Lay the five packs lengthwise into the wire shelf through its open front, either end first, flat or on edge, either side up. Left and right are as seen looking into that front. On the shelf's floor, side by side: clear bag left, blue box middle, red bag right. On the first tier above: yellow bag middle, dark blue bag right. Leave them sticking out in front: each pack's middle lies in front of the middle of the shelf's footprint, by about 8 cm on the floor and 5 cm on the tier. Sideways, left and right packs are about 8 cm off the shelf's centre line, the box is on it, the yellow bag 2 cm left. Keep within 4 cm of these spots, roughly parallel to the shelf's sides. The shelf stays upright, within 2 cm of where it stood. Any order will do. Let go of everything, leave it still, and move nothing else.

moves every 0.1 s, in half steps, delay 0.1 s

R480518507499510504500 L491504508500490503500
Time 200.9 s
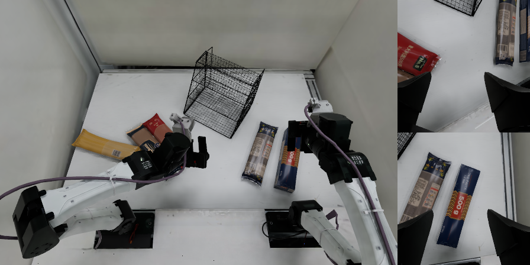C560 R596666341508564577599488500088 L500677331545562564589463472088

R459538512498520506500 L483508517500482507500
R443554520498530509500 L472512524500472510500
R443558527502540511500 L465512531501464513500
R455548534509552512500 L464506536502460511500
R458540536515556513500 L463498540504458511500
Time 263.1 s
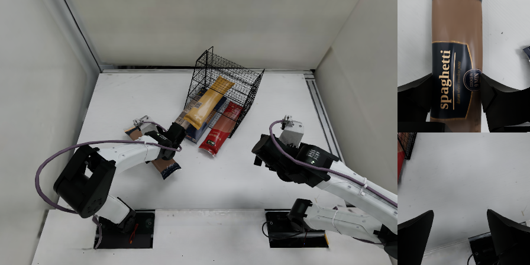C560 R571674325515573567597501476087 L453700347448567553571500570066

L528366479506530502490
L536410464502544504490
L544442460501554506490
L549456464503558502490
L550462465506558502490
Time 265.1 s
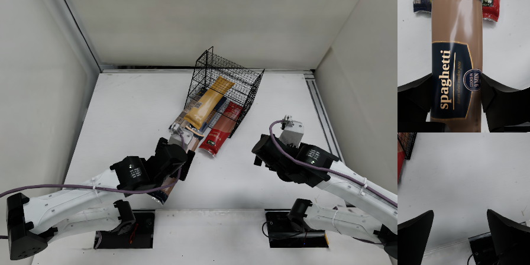C560 R571674325515573567597501476087 L485678324527570566591504459066

L596454568517520473490
L592450578519514471490
L591442575521512468490
L585424563522512464490
L584412562523510462490
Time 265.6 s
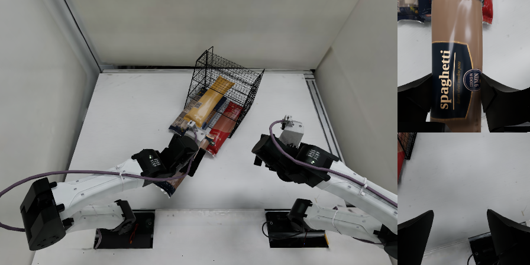C560 R571674325515573567597501476087 L492687330528575560587506452066

L581408562524508463490
L579408561524508463490
L576412559526508465490
L571414555523508465490
L570412554525506466490
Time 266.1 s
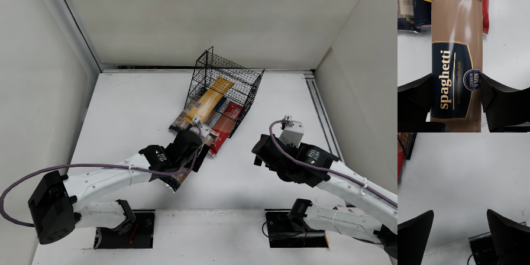C560 R570674325515573567597501476087 L496688334530574560587504450066

L571410555523506465490
L570410554525506466490
L566408551525506466490
L562406548525506466490
L560406544525506466490
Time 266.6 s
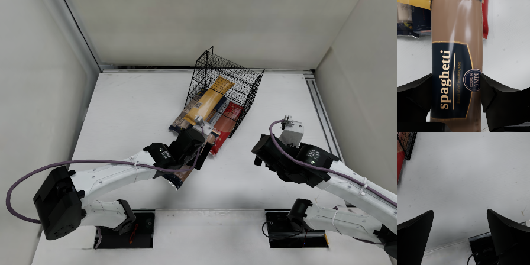C560 R570674325515573567597501476087 L498688336531574560587504450066

L558406543523506465490
L559406541523506465490
L558406540524506468490
L556410539524506468490
L546426532520504473490
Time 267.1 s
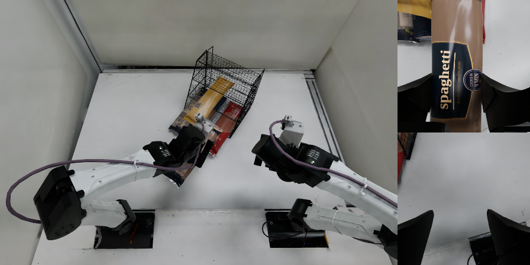C560 R570674325515573567597501476087 L501685338534572561586502449066

L532450521515502479490
L518468513511500486490
L508478509507500490490
L506484505505500494490
L503490502
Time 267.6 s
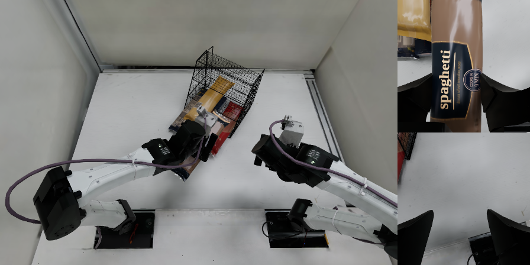C560 R570674325515573567597501476087 L505678341541564565585497448066

L502496501
hold
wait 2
L508506513
L517512527
L530518544
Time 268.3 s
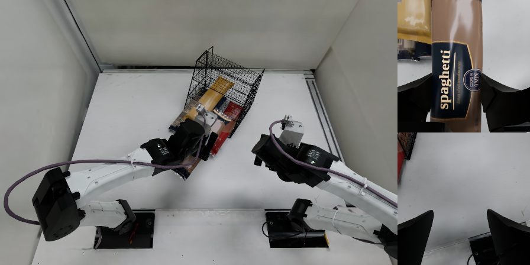C560 R570674325515573567597501476087 L506677342542562566585497448066

L540524557
L547528564500500500490
L549528566
L554522572
L557518577
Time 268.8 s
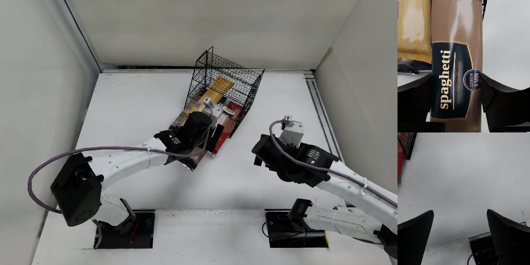C560 R570674325515573567597501476087 L512680352541563566586497449066

L561516582
L561516582
L547516562
L543518559496502502490
L543520559495504504490
